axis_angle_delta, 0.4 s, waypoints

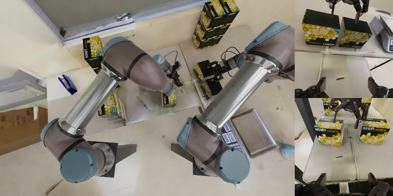R 563 -419 165, -11 66 -74, 99 17 0, 88. L 523 -213 161, -14 -60 -79, -95 -14 28, 88. Camera 83 1 1175, 29 4 -96, -1 -100 -4

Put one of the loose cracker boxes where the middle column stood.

right position: -9.5 13.8 0.7; rotation: -0.14 -0.31 -0.94 5.2
left position: -7.3 10.7 0.9; rotation: 0.21 0.42 -0.88 6.0
